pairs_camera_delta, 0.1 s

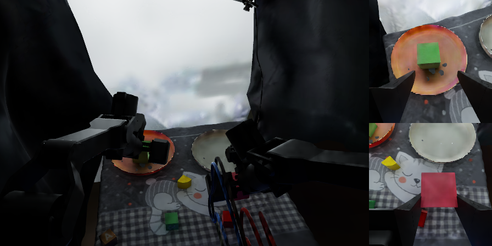R 135 156 688, -11 36 93, 98 -13 16, 44. L -126 82 788, 10 25 96, 98 13 -13, 71. Camera 624, 0 -79 -61

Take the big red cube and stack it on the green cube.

R: position x=-7 y=-6 z=-6 rotation rx=-0.2 ry=-4.3 rz=-6.3 grip=-5 | L: position x=+6 y=+0 z=-14 rotation rx=+2.0 ry=+2.0 rz=+1.4 grip=+1
